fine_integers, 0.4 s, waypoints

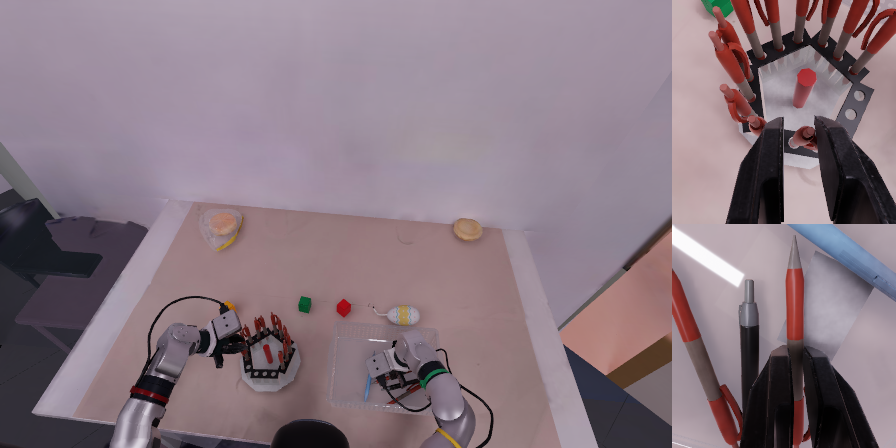R 324 -170 16, -6 13 -99, 93 36 -1, 8. L 324 213 155, 34 -59 -73, -86 -52 2, 17. Camera -46 -31 991, 68 3 -73, 6 -100 1
32430,-17018,1569,-17107,-24779,-1099,761,32370,21315,15491,22889,-12805,8811,1744

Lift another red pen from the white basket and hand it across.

32313,-17126,1876,-17134,-24739,-934,0,32285,21396,15194,22990,-12703,8717,1722
